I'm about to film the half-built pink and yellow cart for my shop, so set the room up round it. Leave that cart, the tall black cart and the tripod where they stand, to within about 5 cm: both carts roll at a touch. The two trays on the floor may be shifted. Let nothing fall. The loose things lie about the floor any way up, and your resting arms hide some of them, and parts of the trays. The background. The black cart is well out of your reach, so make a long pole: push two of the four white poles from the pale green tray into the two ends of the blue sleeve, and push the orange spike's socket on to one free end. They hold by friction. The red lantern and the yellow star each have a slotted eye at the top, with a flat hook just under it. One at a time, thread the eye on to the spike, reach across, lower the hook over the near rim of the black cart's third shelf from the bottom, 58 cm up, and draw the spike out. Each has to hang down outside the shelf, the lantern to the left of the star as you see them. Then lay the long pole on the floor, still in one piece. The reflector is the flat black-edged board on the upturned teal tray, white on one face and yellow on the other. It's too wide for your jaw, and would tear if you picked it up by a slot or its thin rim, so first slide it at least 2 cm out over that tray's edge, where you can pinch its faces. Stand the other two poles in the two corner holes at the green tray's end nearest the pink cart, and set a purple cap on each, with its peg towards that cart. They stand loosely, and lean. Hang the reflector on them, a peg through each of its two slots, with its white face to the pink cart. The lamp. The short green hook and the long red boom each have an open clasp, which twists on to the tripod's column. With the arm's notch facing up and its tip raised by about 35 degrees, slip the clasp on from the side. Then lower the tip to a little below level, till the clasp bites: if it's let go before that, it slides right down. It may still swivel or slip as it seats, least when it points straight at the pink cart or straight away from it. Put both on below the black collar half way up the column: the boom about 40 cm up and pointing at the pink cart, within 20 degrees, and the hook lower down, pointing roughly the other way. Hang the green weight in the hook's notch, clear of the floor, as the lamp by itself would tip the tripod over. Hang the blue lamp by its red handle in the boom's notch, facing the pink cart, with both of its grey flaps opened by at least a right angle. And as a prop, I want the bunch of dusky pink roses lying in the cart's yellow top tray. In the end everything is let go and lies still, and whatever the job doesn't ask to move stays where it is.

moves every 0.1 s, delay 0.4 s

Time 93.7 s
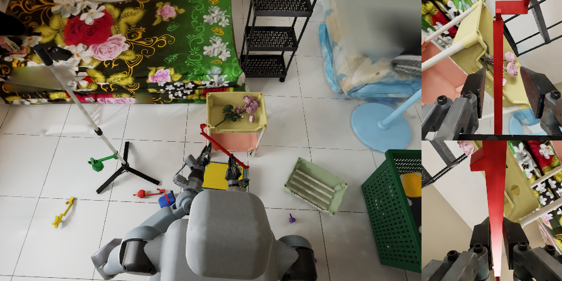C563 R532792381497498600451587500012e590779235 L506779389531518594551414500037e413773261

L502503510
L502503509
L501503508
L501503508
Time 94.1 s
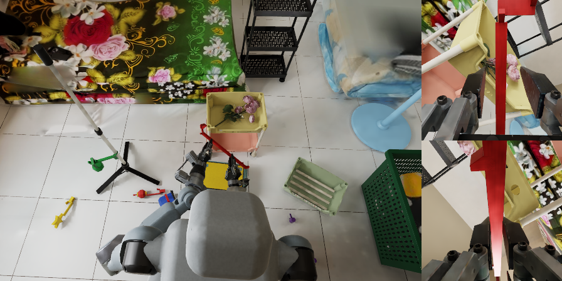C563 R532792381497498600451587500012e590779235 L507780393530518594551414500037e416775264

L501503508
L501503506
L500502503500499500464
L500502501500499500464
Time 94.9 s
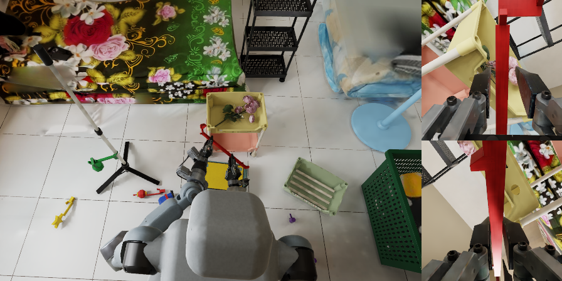C563 R532792381497498600450587500012e590779235 L508781397530517594551414500012e418776267

hold
hold
hold
hold
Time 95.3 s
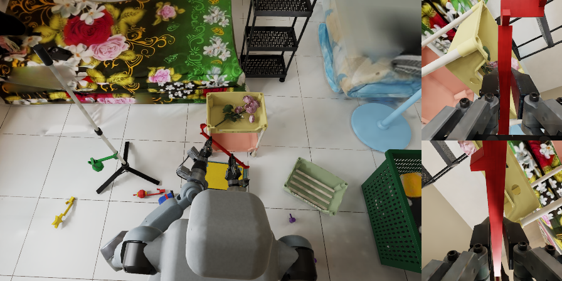C563 R532792381497498600451587500012e590779235 L508781397529517594551414500012e419776267

R500501500500500500526
R500501500500500500526
R500500500500500500522
R501500500500500500507
hold
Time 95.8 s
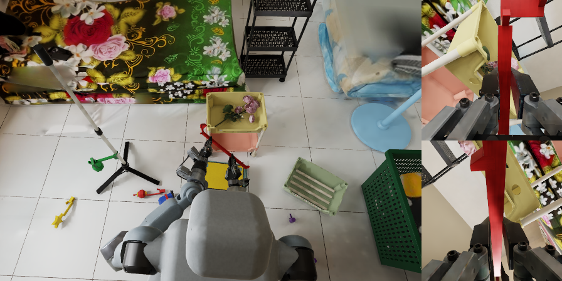C563 R532792381497498600450587500023e590779235 L507781397529517594551414500012e419776267

hold
hold
hold
R501499486
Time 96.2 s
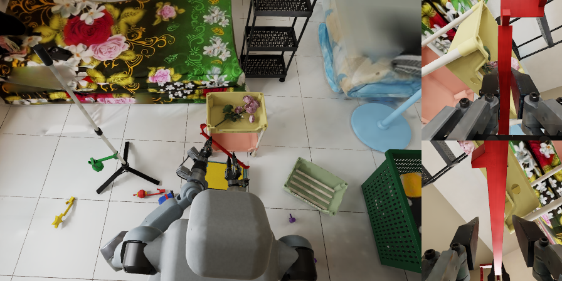C563 R532791380497498600450587500037e591778233 L508781397530517594551414500012e419776267

R501498475
R500499471
R500500483
R500498487
R501496487
R501496486
R500497488
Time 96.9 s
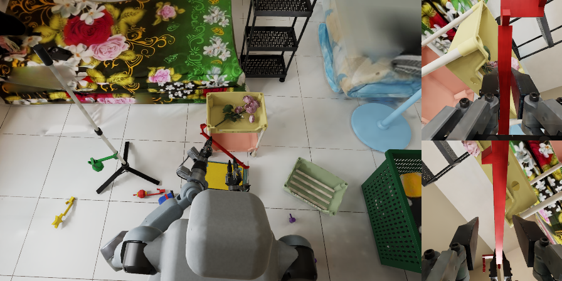C563 R532791373497498600450587500037e593776229 L508781397530517594551414500012e419776267

R500498490
R500499491
R501498492
R501498492e497496490
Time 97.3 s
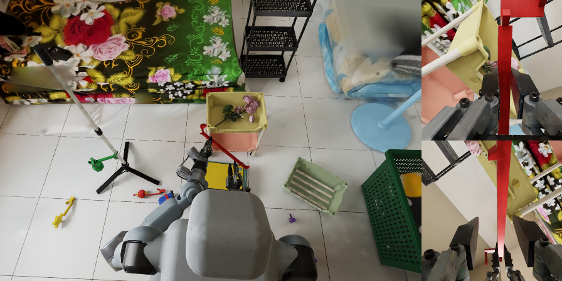C563 R533789368497498600450587500037e594774225 L508781397530517594551414500012e419776267

R500498492e496497490
R501500495
hold
hold
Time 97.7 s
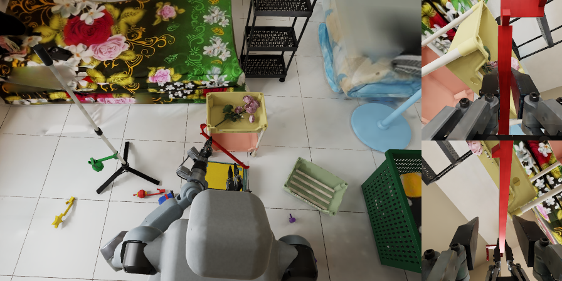C563 R533788365496497600451587500037e595773223 L508781397530517594551414500012e419776267

hold
hold
L485498501500497494490
L470497502501493488490
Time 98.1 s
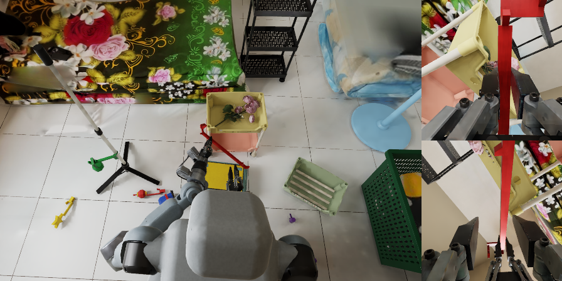C563 R533788364497498600451587500037e594773221 L507781397529517594549413500012e418776265

L469497503501493490490
L470498502501493490490
L465496503502492488490
L470498502501493491490e511504475
L469498502501493490490e516505474
L464497502501491487490
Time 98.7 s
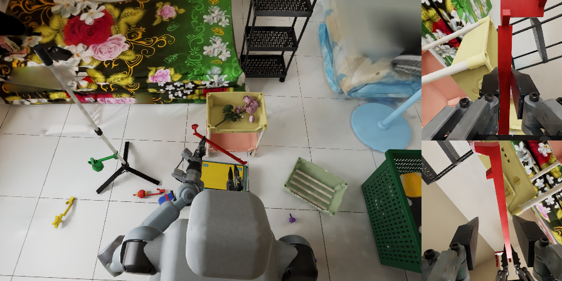C563 R533788364497498600450587500037e594772221 L498780398524512596537407502012e418776260

L468498502501492490490
L470498502501493490490
L465498502501492488490e519504479
L468498502501493491490e521505480
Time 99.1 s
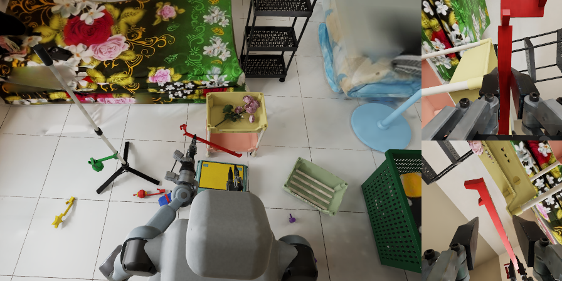C563 R533788364497498600450587500037e594772221 L484779399514507599519402504012e422777251

L468499502501492490490
L464497503502491487490
L469498502501493490490
L469499501501493490490
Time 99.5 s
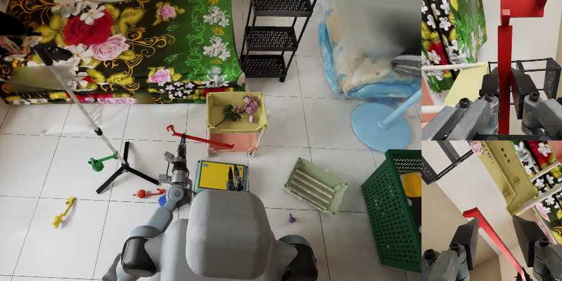C563 R533788364497498600450587500037e594772221 L473778400506504600504400504012e427778245

L465497502502492488490
L470497502501493490490
L469497502501493490490
L465497501502492488490e503501499
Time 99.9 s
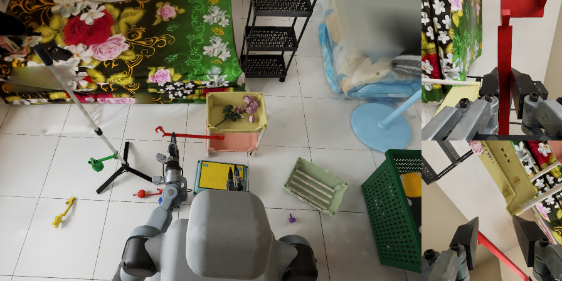C563 R533788364497498600450587500037e594772221 L463777401497502600489401502012e432779242

L469495501502493491490e498500501
L470496502501493491490
L466496502502492488490
L470493502502493490490
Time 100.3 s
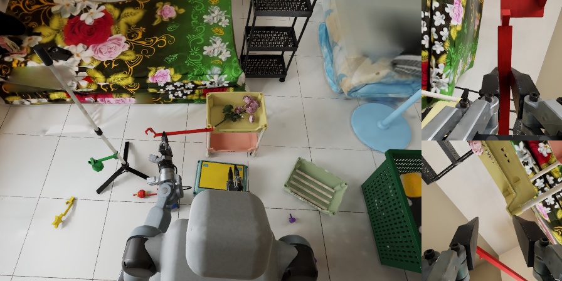C563 R533788364497498600450587500037e594772221 L450776402487501599472404498012e436780240

L469494502502493490490e500501505
L465494502502492487490e499502507
L470493502502493491490
L470493502502493491490
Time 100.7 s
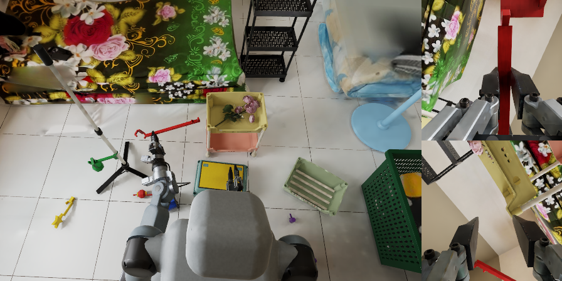C563 R533788364497498600450587500037e594772221 L439775402478503597459409493012e438780241

L466494503502492488490
L468494503502493490490e499502510
L471495510502495494490e491501516
L470496518501496496490
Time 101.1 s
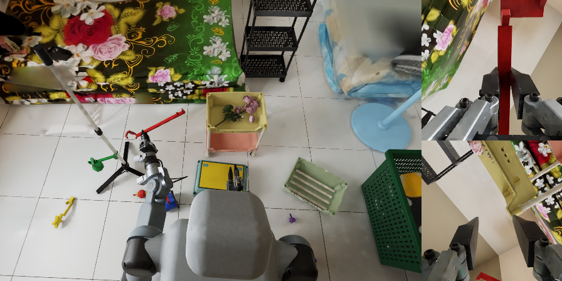C563 R533788364497498600450587500037e594772221 L428774403469506595446417487012e438781244

L472497518501497496490
L471497516
L470499514
L470500513
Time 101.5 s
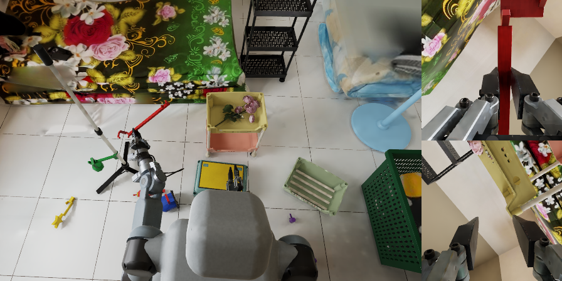C563 R533788364497498600450587500037e594772221 L415772408462508592437424481012e438782249

L483500507
L486500500
L486500496
L483499495
